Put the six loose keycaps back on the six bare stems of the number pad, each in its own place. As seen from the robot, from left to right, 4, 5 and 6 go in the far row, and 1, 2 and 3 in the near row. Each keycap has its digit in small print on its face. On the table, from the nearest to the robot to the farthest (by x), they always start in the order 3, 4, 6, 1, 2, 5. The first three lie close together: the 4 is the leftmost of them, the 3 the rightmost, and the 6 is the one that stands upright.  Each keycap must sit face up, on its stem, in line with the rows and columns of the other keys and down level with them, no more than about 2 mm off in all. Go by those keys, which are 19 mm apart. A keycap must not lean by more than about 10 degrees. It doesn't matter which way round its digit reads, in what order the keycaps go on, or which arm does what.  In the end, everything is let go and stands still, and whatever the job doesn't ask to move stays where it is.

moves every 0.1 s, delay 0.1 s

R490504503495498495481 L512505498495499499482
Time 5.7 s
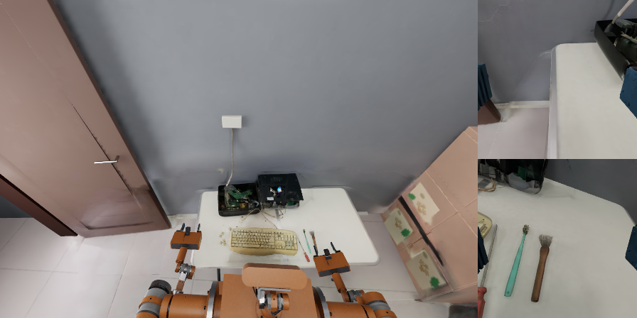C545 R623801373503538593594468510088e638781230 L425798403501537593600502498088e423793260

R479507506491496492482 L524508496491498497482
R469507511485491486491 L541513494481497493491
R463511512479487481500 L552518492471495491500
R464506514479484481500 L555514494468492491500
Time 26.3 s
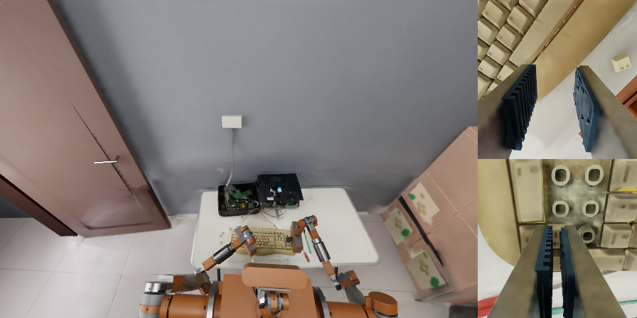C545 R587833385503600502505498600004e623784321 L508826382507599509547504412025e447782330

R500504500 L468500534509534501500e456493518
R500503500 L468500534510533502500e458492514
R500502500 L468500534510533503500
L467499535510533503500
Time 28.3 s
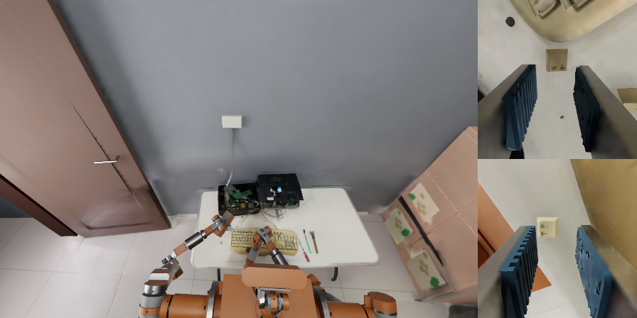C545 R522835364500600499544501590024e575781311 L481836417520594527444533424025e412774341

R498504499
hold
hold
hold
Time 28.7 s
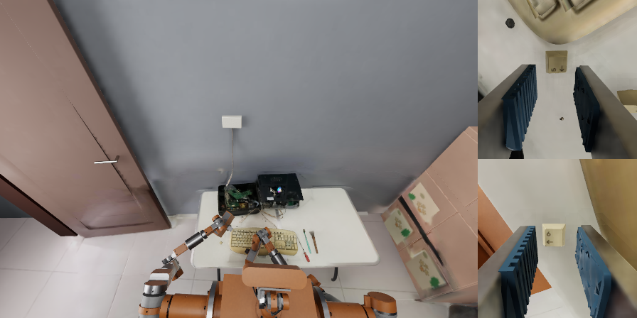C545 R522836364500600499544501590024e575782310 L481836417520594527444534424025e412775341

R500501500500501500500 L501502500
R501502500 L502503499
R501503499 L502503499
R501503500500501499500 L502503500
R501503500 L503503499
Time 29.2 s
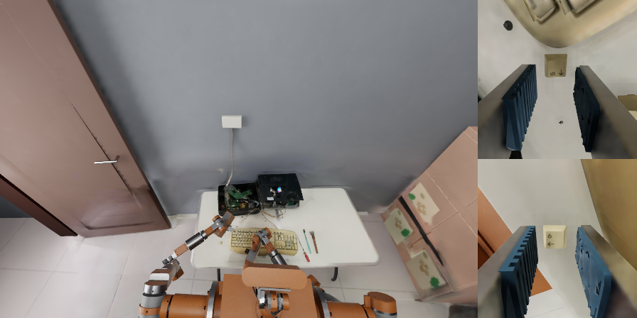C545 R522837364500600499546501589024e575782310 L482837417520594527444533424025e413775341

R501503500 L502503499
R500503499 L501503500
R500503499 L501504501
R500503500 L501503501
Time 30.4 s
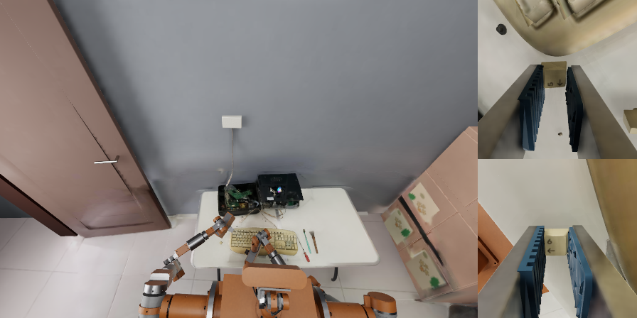C545 R522839364501600500547500588013e575782309 L483840417520594527444533424014e414775340

R500500500500500500495 L500500500500500500495
R500500500500500500495 L500500500500500500495
R500500500500500500505 L500500500500500500505
hold
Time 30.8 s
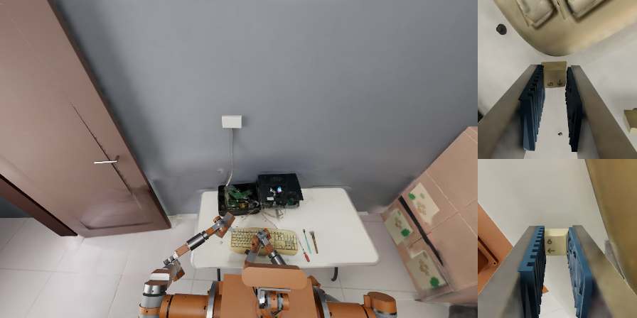C545 R522839364501600500547500588013e575782309 L483840417520594527444533424014e414775340

hold
hold
R501489500 L498490498
R501478500 L495479495
R516470509500496500500 L503471484497501502500
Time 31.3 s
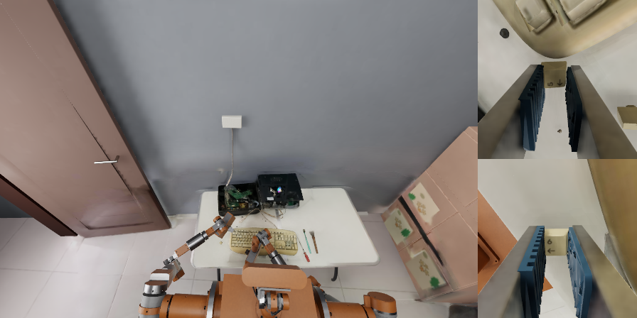C545 R522836363501600499547500589013e577782311 L482836415520594527444533424014e415775341

R531466517500493500500 L512466475495502505500
R543479524501492500500 L527476468493504507500
R550492526501491500500 L538490462491505509500
R554498527501490499500 L542496459489505509500e557504504
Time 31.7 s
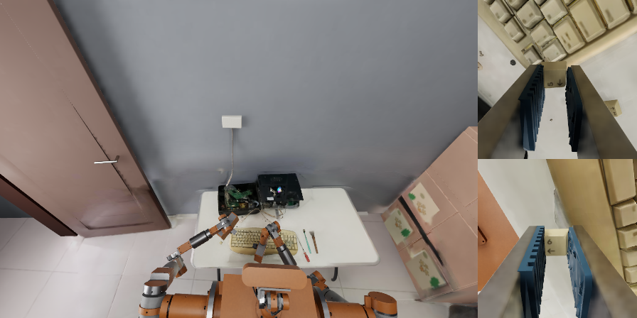C545 R539826371501600500535500594013e586782317 L491826401509598515437517424014e424773345

R554500528501489499500 L541498459488505510500e563504499
R555501527501489499500 L543499458487505509500
R555500527500489499500 L543498458487505509500
R554500527500490499500 L540503459489505508500
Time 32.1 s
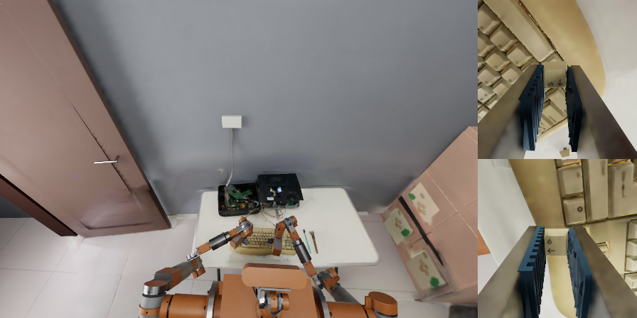C545 R563826381501600501517499599013e604783323 L507826381492600496431492428014e448773343

R553500527501491499500 L539508460490505507500e557499482
R546504522501493499500 L530516469492503506500e548501478
R538506517500496499500 L524523476494502503500
R525510509 L512520488497501502500
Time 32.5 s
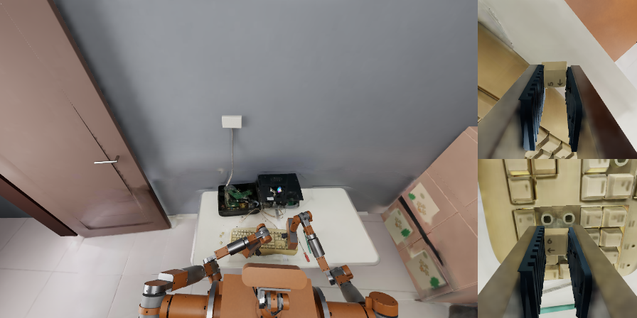C545 R582827389502600501505499600013e617781326 L519833367483597485429477433014e465772338

R514513504500499500500 L507516494
R507511501 L504511497e510503489
R505508500 L502507498e510503489
R502504499 L502504497
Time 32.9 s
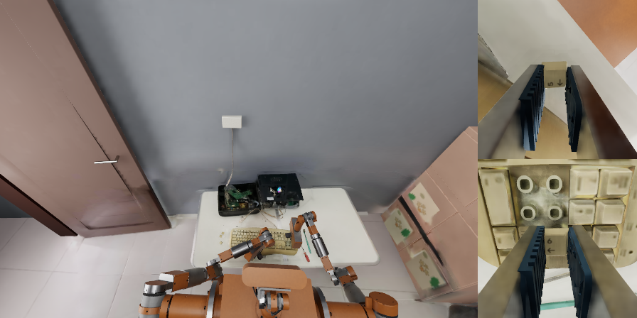C545 R587831391502600502505498600013e621781325 L521838366482597484429476434014e469772335

hold
hold
hold
R501502500 L500501500
R501503500 L500502500
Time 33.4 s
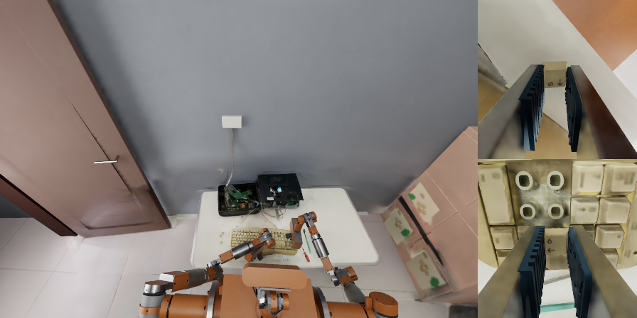C545 R587832391502600502505498600013e621782325 L521839366482597484429476434014e470773334

R502503500 L500502500
R502503500 L500502500
R501502500 L500502500e505501495
L500502500e506501494
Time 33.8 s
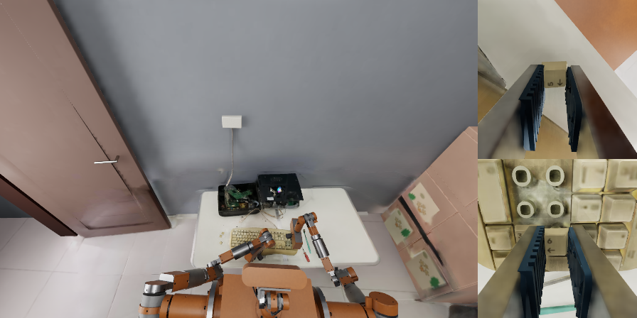C545 R587833391502600502505498600013e622782325 L521839366482597485429477434014e470773334

L501503498
L500503499
L500500500
L500500500
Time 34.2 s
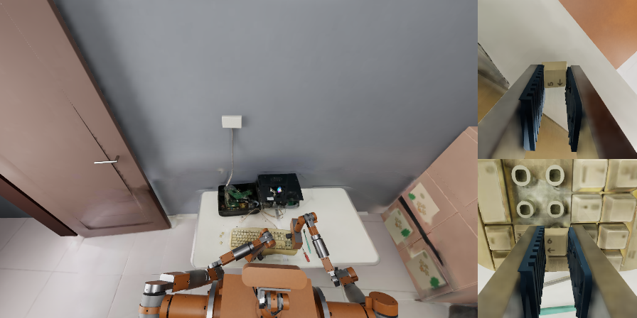C545 R587833391502600502505498600013e622782325 L522840366482597485429477434013e471773332

L500500500
L499499500
hold
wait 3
R500501500 L500500500500500500514
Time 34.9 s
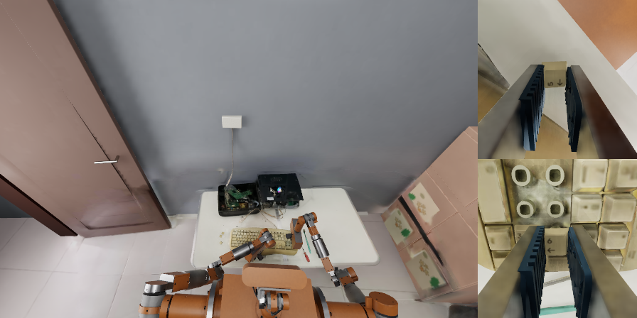C545 R587833391502600502505498600013e622782324 L521840366482597485429477434013e471773332

R500502500 L500500500500500500511
L500500500500500500505
R500502500
R500502500
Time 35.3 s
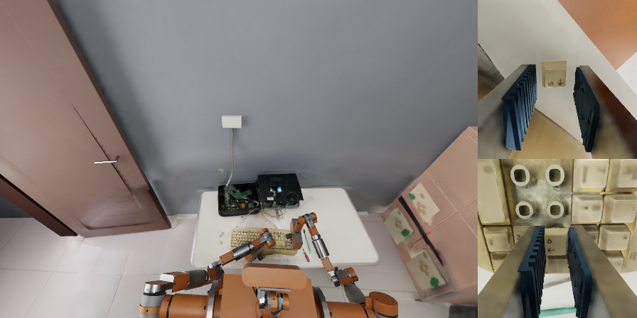C545 R587834391502600502505498600013e622782324 L521840366482597485429477434025e471773332

R500502499
hold
Le503501496
Le503501496
